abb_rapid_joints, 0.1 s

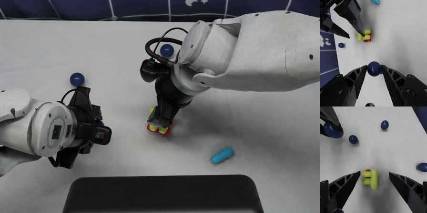R joints 10 -64 -39 -94 83 29 10, 418 4 77, 10 38 -92, 97 -25 0, 71. L joints 48 -24 -21 -128 13 40 -47, 354 132 102, 38 -26 -89, -88 21 -43, 34. Camera -1 4 867, 47 0 -88, 1 -100 1
T_ROB_R: MoveAbsJ [9.7,-64.4,-39.4,-93.5,83.2,29.3,10.3], vmax, fine, tool0;
T_ROB_R: g_MoveTo 71.3;
T_ROB_L: MoveAbsJ [48.1,-23.8,-21.3,-128.4,13.3,40.0,-47.3], vmax, fine, tool0;
T_ROB_L: g_MoveTo 34.3;

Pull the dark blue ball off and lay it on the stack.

T_ROB_R: MoveAbsJ [9.8,-64.0,-39.4,-93.7,84.1,29.7,9.9], vmax, fine, tool0;
T_ROB_R: g_MoveTo 71.7;
T_ROB_L: g_MoveTo 0.0;
